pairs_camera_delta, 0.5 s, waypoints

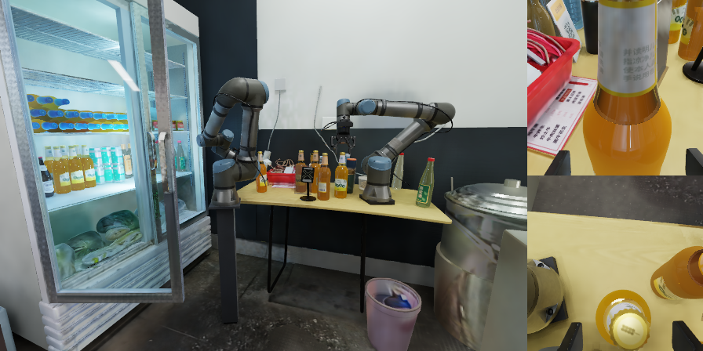R 459 -129 1398, -6 99 -15, -98 -4 20, 70. L -45 -34 1596, 87 48 7, -3 20 -98, 88. Camera 362, -1 -98 -20

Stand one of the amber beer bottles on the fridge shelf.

R: position x=+4 y=-91 z=+1 grip=+1 | L: position x=+33 y=+10 z=+1 rotation rx=-0.3 ry=+0.1 rz=-0.1 grip=-40
